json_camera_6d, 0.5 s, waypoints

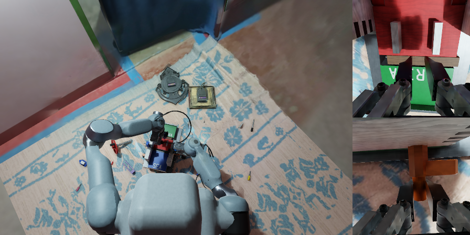R 31 246 1522, -20 29 94, 24 -91 33, 16. L -87 137 1512, 9 37 92, -97 -19 17, 16. Camera 1555, 0 -35 -94
{"right": {"position": [0.031, 0.246, 1.522], "rotation": [-0.951, -0.287, -0.113, 0.236, -0.914, 0.330], "gripper": 0.016}, "left": {"position": [-0.087, 0.137, 1.512], "rotation": [-0.237, 0.910, -0.341, -0.967, -0.188, 0.171], "gripper": 0.016}}

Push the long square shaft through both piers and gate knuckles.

{"right": {"position": [0.029, 0.246, 1.522], "rotation": [-0.949, -0.293, -0.119, 0.240, -0.911, 0.336], "gripper": 0.011}, "left": {"position": [-0.149, 0.110, 1.530], "rotation": [-0.231, 0.912, -0.341, -0.944, -0.125, 0.305], "gripper": 0.015}}
